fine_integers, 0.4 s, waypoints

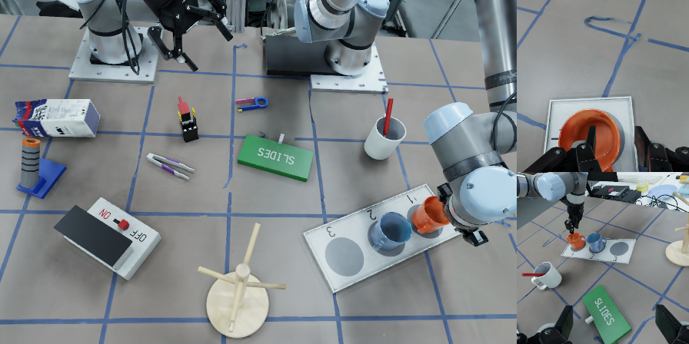R 363 -39 328, 43 66 -62, 67 -69 -27, 88. L 593 507 95, -24 41 -88, 93 36 -8, 44. Camera 881 -1 772, -51 8 -86, 2 100 8
36290,-3926,32755,-22988,-7669,-9207,8800,59348,50713,9518,-15367,-21952,-2892,4414

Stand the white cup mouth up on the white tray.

36291,-3941,32738,-22987,-7667,-9207,8800,59451,50752,10152,-15372,-21996,-2938,4402
